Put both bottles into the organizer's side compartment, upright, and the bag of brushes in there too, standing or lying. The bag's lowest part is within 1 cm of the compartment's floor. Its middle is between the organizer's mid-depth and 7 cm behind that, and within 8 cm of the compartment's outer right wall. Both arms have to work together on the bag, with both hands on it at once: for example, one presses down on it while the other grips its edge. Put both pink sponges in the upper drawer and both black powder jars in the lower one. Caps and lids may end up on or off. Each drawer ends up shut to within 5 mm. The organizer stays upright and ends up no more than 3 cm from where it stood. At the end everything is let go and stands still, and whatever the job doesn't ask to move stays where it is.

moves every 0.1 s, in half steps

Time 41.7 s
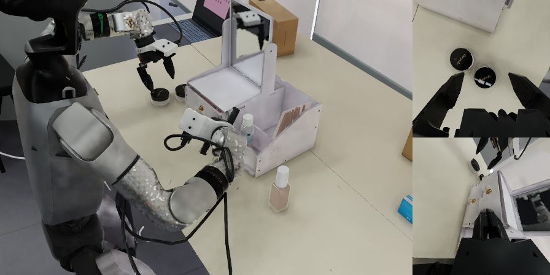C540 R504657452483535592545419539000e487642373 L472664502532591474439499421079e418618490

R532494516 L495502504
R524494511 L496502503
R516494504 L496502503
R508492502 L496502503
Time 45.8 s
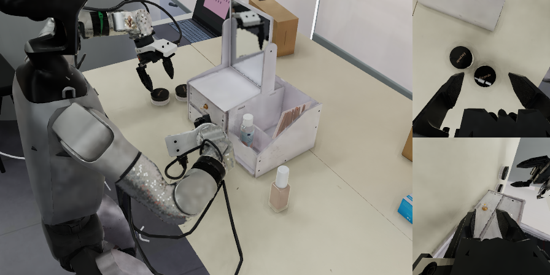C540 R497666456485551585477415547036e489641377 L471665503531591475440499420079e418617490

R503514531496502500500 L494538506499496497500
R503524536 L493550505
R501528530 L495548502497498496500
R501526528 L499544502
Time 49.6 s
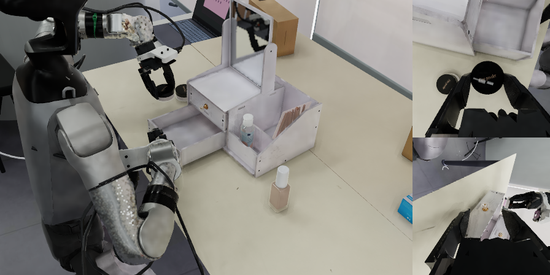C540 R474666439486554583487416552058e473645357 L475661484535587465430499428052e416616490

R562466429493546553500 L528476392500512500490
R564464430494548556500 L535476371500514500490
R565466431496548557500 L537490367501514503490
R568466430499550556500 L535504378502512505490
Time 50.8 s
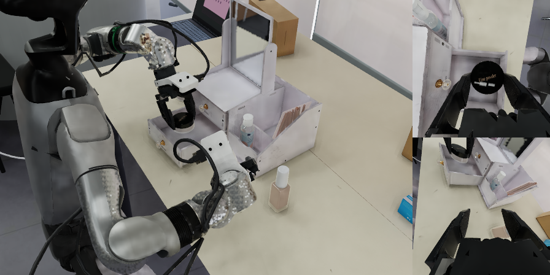C540 R516652407509549587592462512058e472628344 L488658450530587460421499438052e439623486

R599486445512550557500
R596490441514550558500
R582496447512542552500
R568500451512536545500
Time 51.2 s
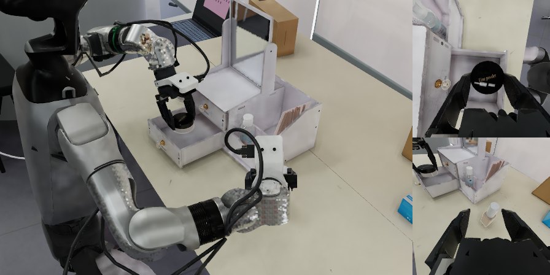C540 R532648400518544588598491484058e479627348 L487658450530587461421499438052e439622486

R537506466505522528500 Le498488504
R515510476501512514500 Le498488504
R501508487499504506500 L496502498
R500504491 L496504498
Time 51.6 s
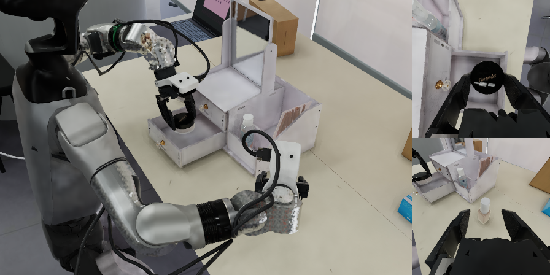C540 R535649397520544587597500477058e481626349 L488658450530587461421500439052e439621486

R499502493
R500502491
R500502491
R500502491
R499500493
R499500493
R501500494
R499500493
R499502493
R499502493
R501500494
R499500493
R499500493
R501500494
R499500493
R500500491
R501500494
R502500492
R502500492
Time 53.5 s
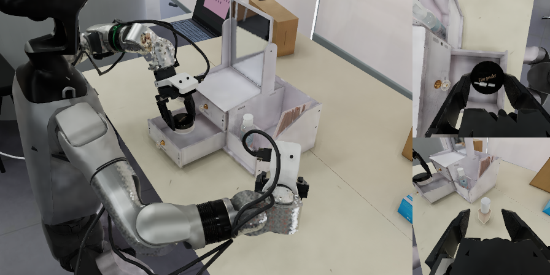C540 R535649397520544587597501477058e481627350 L488659450530587461421499439052e438621486

R500502491
R499502493
R499502493
R502516508503508499500 L507514499497500496490
R506528522508516498500 L513528498495500493490
R508530532507514499500 L516540495497500494490
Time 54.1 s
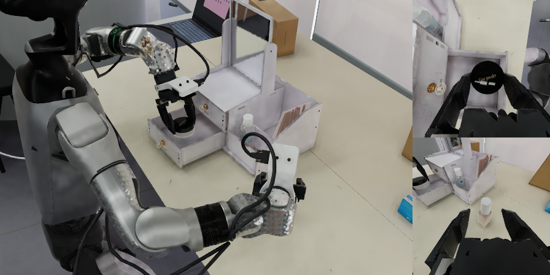C540 R536652400524541588596501473058e481629350 L488662449531585458421499438052e438624486

R509524533503510499500 L516544495
R513524530 L512542491501504498490
R511524529 L510542494
R508518514 L506528497
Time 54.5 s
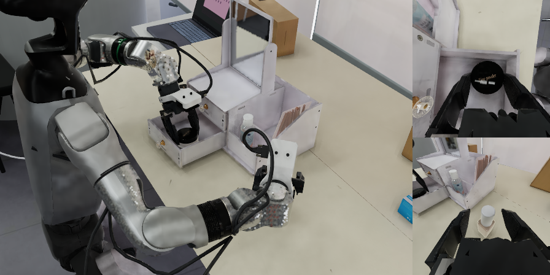C540 R537655408527539588596501471058e482633354 L490669448531585458421499439052e438627485

R504514497 L503514499
R503508490497502501460 L503504499503502499514
R502506492497502501460 L503502499503500499508
R502504492498502499469
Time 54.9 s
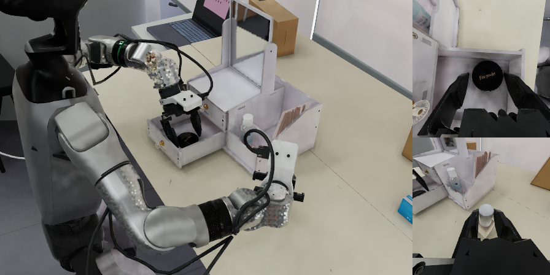C540 R538656408527540588595502470024e482633354 L490670448532585458421500439060e438628485

R501502494498502499487
R501502494498502499489
R501502494498500499489
R499502493498500499489
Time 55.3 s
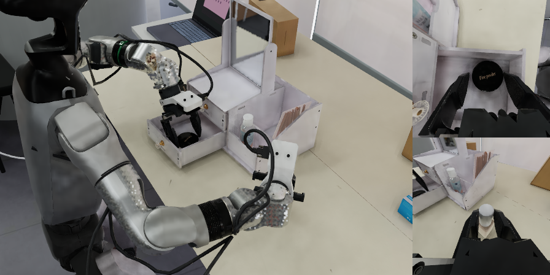C540 R538656408527540588595501470023e482633354 L490670448532585458421500439059e438628484

R499502493
R501502494
R501502494 L495474504
R499502493 L491446511498498499500
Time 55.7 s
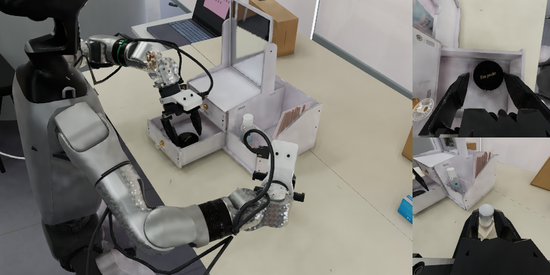C540 R538656408527540588595501470023e482633354 L490667449533586460421502439059e437627485

R499470493 L475430520498492499520
R498440495 L460430526498486499520
R485412524 L446450532500480500511
R471402553 L439470540502474501500
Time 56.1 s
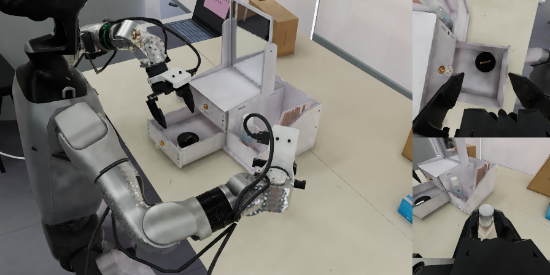C540 R537646410528541587595501469023e483629353 L483657455537586464427502431079e431622488

R452408588500498500490 L449494575502466501500
R442422605 L466504607500458500500e405466511
R452452613 L493512629497454496500e420466504
R466482611497498505490 L512516632494454494500
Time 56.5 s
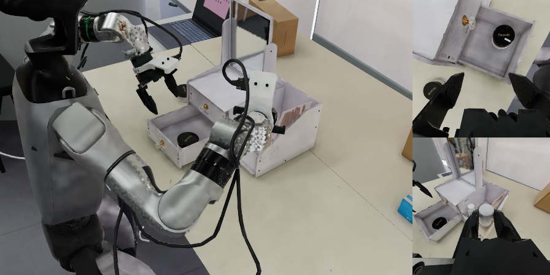C540 R529631430527538588596500471023e489627359 L477659473543586474447502415079e417618490

R501514581495502504490 L519522636494456494500
R524532552495504504490 L515526647496454498500
R530530516495508502490 L509528642497456501500
R521512503498506499490 L506530634497458501500
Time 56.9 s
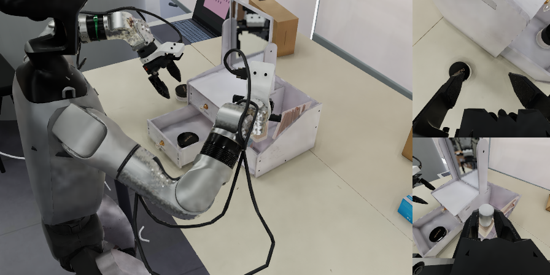C540 R529635440525541587596502471023e494628368 L480663497551585484471499404079e417619490

R511500497 L501524606498466499500
R508496498 L497520585499472502500
R505494498 L494510549499484502500
R506494497 L494504527500492500500
